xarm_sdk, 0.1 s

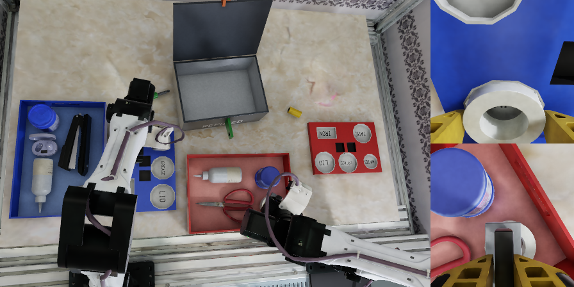R 152 -107 74, 37 -22 -90, -52 -86 -1, 13. L 333 269 29, -1 16 -99, -100 -3 0, 57. Camera 153 202 860, 20 -19 -96, -5 -98 19
right.set_servo_cartesian([151.9, -107.5, 74.0, -179.6, -25.7, -31.2])
right.set_gripper_position(117)
left.set_servo_cartesian([333.0, 269.1, 29.0, 179.9, 9.1, -88.2])
left.set_gripper_position(524)

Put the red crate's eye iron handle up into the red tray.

right.set_servo_cartesian([160.6, -127.8, 101.3, -182.7, -25.9, -37.7])
right.set_gripper_position(0)
left.set_servo_cartesian([332.8, 268.1, 23.3, 180.2, 1.3, -89.1])
left.set_gripper_position(147)
